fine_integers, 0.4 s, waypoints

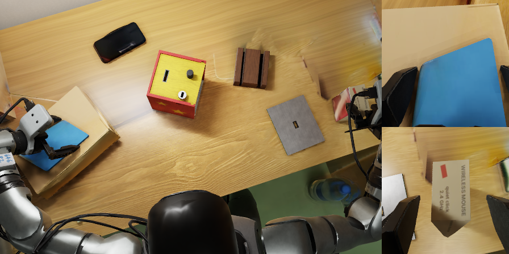R 249 -417 118, 64 -3 -77, -4 -100 1, 63. L 291 279 84, 21 -66 -72, -86 -47 18, 82. Camera 97 10 942, 19 -3 -98, -15 -99 0
24855,-41682,11757,29343,-491,10599,6321,29085,27934,8353,22117,-12005,7248,8178

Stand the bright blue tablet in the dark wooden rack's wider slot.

24872,-41710,11756,29344,-500,10602,6440,29057,27795,7591,22078,-12033,7312,8180
